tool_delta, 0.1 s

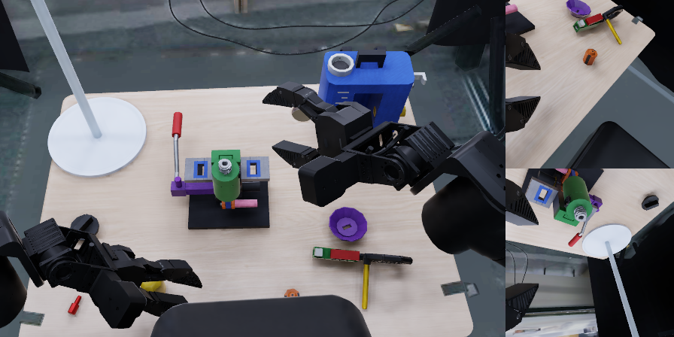R 35 637 490, -62 53 57, -21 -82 53, 73. L -109 819 278, 63 77 13, -52 54 -66, 34. Camera 906, 0 84 54, 100 0 0

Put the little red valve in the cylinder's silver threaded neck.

R493515493499500523502 L480518480486498519501
